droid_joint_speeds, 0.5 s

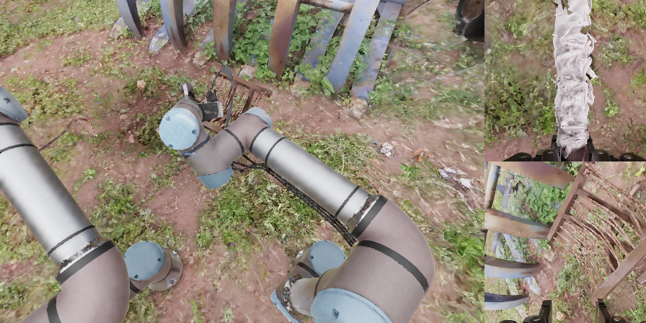R joints 135 -97 101 -141 -120 -68, 409 124 488, 80 10 -60, -58 -13 -80, 45. L joints 131 -111 89 -75 -94 86, 186 595 482, 14 2 -99, 70 71 11, 23. Camera -145 -40 1075, 51 2 -86, 0 -100 -2

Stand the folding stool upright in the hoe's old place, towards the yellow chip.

[0.00, 0.00, 0.00, 0.00, 0.00, 0.00, 0.49, -0.21, 0.37, 0.21, -0.59, 0.01, -0.07, 1.00]
